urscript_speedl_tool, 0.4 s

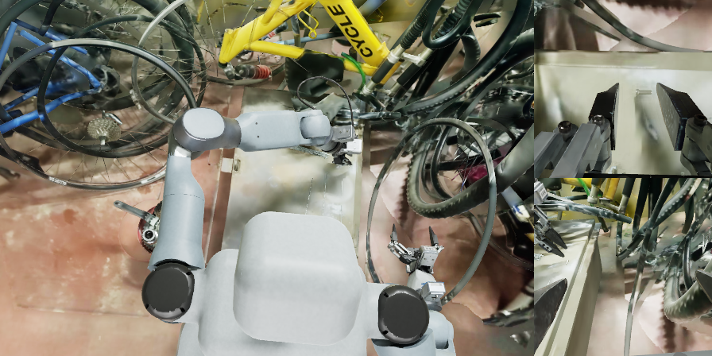R 428 1107 243, 8 31 95, 100 -1 -8, 101. L 295 1229 495, 53 85 2, -7 7 -100, 30. Camera 1526, 1 94 33, 100 -1 0

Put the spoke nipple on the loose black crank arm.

speedl(in_tool([0.000, 0.000, 0.000, 0.00, 0.00, 0.00]), a=5) # right
rq_move(0) # right
speedl(in_tool([-0.029, 0.010, 0.046, 0.02, 0.00, -0.04]), a=5) # left
rq_move(179) # left
